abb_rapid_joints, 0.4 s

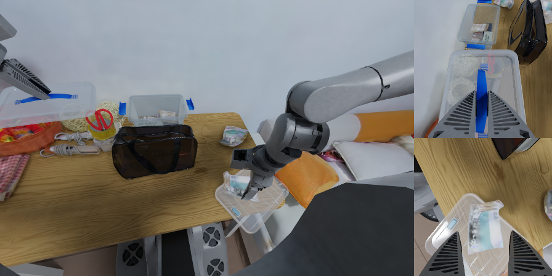R joints 59 -69 -160 -153 92 -61 -34, 125 -265 94, 18 -6 -98, 92 -35 19, 105. L joints -54 50 153 -59 -60 -5 -71, 446 374 269, 12 -38 -92, -98 -19 -5, 23. Base. Head -15 49. Camera -115 9 633, 64 -24 -73, -21 -97 14
T_ROB_R: MoveAbsJ [59.2,-68.5,-160.0,-152.8,92.1,-60.8,-34.1], vmax, fine, tool0;
T_ROB_R: g_MoveTo 105.1;
T_ROB_L: MoveAbsJ [-53.7,50.3,153.0,-59.1,-60.1,-5.3,-71.0], vmax, fine, tool0;
T_ROB_L: g_MoveTo 23.5;
Set_base [0.0,0.0,0.0];
Set_head [-14.9,48.8];

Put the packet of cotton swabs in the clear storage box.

T_ROB_R: MoveAbsJ [57.8,-68.0,-159.9,-152.3,91.5,-60.0,-34.1], vmax, fine, tool0;
T_ROB_R: g_MoveTo 106.8;
T_ROB_L: g_MoveTo 19.2;
Set_head [-14.9,48.7];
